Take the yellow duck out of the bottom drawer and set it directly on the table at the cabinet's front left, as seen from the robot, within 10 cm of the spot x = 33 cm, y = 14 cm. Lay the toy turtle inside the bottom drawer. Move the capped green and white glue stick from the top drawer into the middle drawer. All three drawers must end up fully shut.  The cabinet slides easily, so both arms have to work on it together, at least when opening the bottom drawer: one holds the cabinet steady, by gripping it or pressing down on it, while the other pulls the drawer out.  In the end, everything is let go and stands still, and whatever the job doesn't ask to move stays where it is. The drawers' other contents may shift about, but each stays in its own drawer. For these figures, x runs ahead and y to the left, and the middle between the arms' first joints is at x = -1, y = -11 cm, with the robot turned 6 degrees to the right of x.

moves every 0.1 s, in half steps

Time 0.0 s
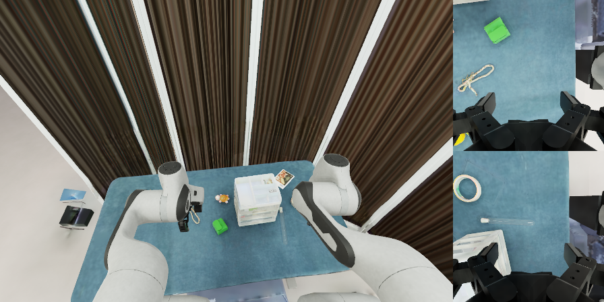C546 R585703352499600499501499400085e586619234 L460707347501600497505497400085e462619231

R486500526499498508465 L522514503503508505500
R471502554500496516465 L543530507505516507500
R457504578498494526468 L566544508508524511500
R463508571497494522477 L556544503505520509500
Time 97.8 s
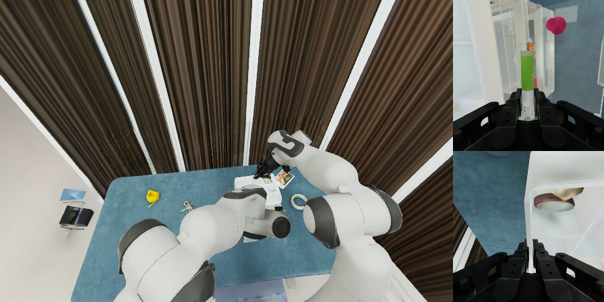C546 R538721415438578492515501401005e580623311 L535736369486582556508557418015e474613277

R501516492 L504506529503496494490
R501516492 L502504527501496496490
R501516492 L503504519501496496490
R501516492 L504504513
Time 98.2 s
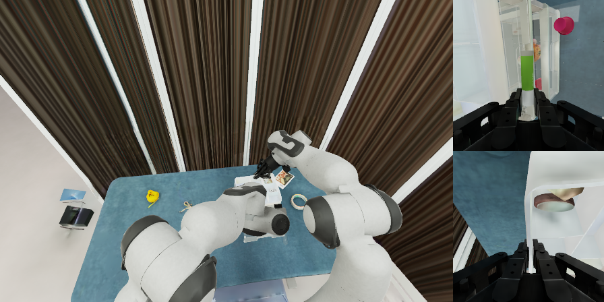C546 R538721415438578492515501401005e580623311 L535736372486582556508557419015e474613279

R502516490 L502504510
R502516490 L502504510
R502516490 L502504510
R502516490 L502504510
R502516490 L496516487487496490490
R502516490 L487528466472496486490
R502516490 L478540444458496481490
R502516490 L469548428452498480490
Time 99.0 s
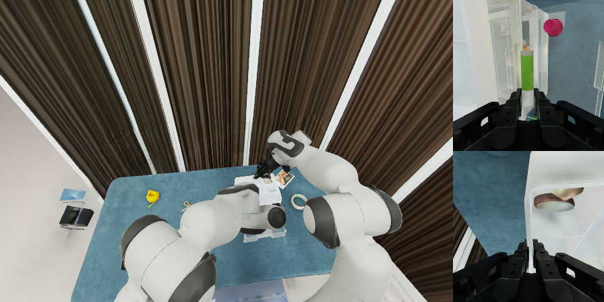C546 R538721415438578492515501401005e580623311 L535740369490589544513545412015e474613280

R502516490 L470554435458498485490
R502516490 L474556443465500489490
R502516490 L484538459477500490490
R502516490 L494540471481500491490
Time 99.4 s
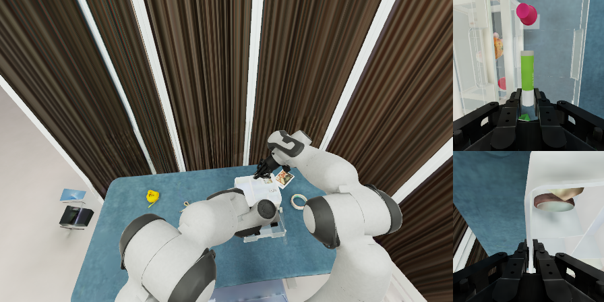C546 R538721415438578492515501401005e580623311 L531747363494596529515529406015e474614282

R502516490 L499540478483500493490
R502516490 L501542482485500494490
R502516490 L500534486489500494490
R502516490 L502530490491500495490
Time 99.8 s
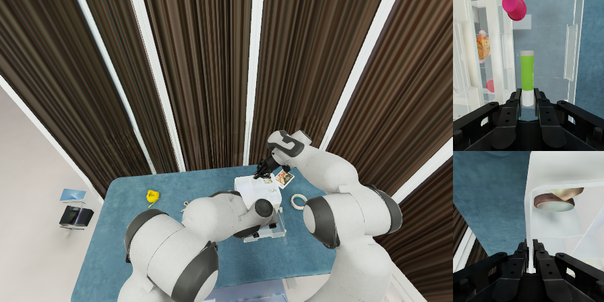C546 R538721415438578492515501401005e580623311 L531752361495597523515524404015e475615285

R502516490 L503524494491498495490
R502516490 L505522497491498495490
R502516490 L505520497493498495490
R502516490 L505520497493498495490
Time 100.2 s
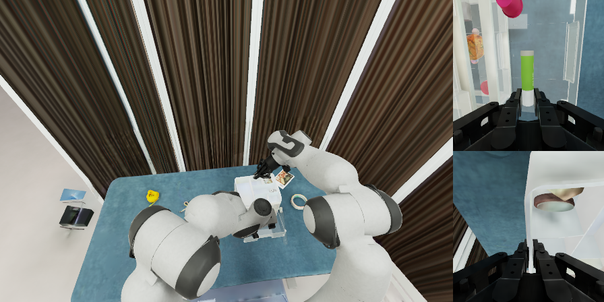C546 R538721415438578492515501401005e580623311 L531755361495598520516520403015e475616288

R502516490 L505520497493500495490
R502516490 L505518497495500495490
R502516490 L504512499497498495490
R502516490 L505506497
